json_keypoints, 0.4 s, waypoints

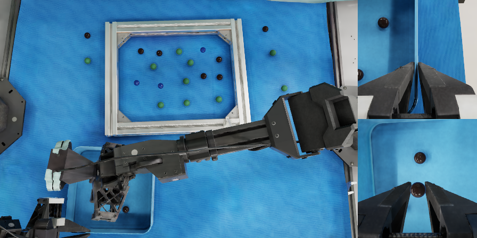R -166 157 73, -24 36 -90, 96 -1 -26, 14. L -258 193 62, 0 -73 -68, -100 0 0, 3. Camera -159 11 791, 21 -3 -98, 2 -100 3
{"right": {"points": [-136.9, 113.8, 180.6, -182.2, 157.5, 77.1, -149.5, 157.1, 68.1]}, "left": {"points": [-258.5, 281.2, 143.3, -269.4, 193.3, 61.5, -246.8, 193.3, 61.6]}}

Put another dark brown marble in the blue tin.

{"right": {"points": [-146.8, 120.8, 148.1, -185.0, 163.4, 42.2, -165.7, 163.0, 36.9]}, "left": {"points": [-258.5, 281.2, 143.3, -268.1, 193.3, 61.5, -248.1, 193.3, 61.6]}}
